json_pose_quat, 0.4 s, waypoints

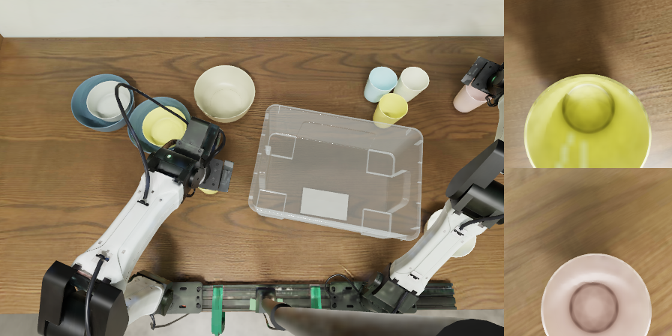R 519 -577 141, 55 -35 -76, -53 -85 0, 92. L 285 144 123, 32 -7 -94, -21 -98 0, 93. Camera 25 40 904, 32 -1 -95, 0 -100 1
{"right": {"position": [0.519, -0.577, 0.141], "rotation": [0.097, 0.901, -0.259, 0.334], "gripper": 0.092}, "left": {"position": [0.285, 0.144, 0.123], "rotation": [0.019, 0.980, -0.103, 0.167], "gripper": 0.093}}

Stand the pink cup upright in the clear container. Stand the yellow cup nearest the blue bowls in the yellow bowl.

{"right": {"position": [0.530, -0.583, 0.068], "rotation": [0.093, 0.906, -0.261, 0.321], "gripper": 0.093}, "left": {"position": [0.284, 0.144, 0.067], "rotation": [0.018, 0.980, -0.104, 0.166]}}
